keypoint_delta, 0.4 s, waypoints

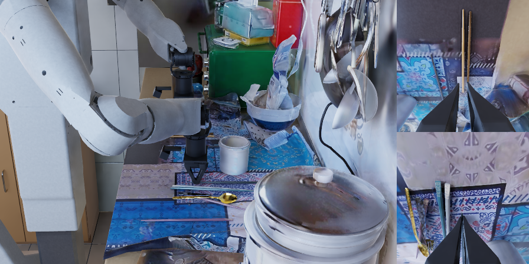R -7 795 1393, 0 100 -1, 6 1 100, 3. L -48 727 1717, 0 100 0, -2 0 100, 15. Camera 809, 0 42 91, 100 0 0

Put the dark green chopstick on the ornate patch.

R501502504501500506501500497 L499500496500499496499499505
